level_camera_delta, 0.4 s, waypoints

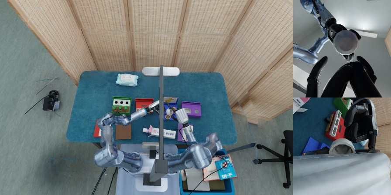R 187 1178 497, -75 51 43, -20 -79 58, 49, tips -10 92 122, -25 130 144, -25 80 84, -39 82 69, -57 80 62. L 148 1161 509, 80 -37 -46, 47 -8 88, 61, tips 32 85 126, 57 134 144, 46 80 85, 53 84 62, 67 80 48. Camera 1366, 0 88 47, 100 0 0

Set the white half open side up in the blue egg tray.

R482539535484484454489t500500500 L393504487526484535506t500500500i500499500
